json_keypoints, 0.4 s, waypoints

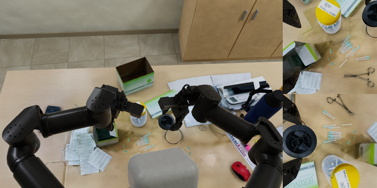R 451 -68 111, -13 35 -93, 94 34 -1, 81. L 426 168 184, 0 0 -100, -94 34 0, 92. Camera 2 36 1196, 49 2 -87, 2 -100 -1
{"right": {"points": [467.3, -110.7, 222.4, 403.8, -85.5, 111.5, 498.9, -51.3, 110.9]}, "left": {"points": [426.4, 167.5, 304.2, 373.7, 187.1, 184.2, 479.2, 148.3, 184.2]}}

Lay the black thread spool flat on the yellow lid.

{"right": {"points": [502.9, -17.6, 281.6, 446.0, 10.3, 170.3, 530.1, 40.9, 171.0]}, "left": {"points": [426.1, 167.4, 304.1, 373.7, 187.0, 184.1, 479.2, 148.2, 184.2]}}
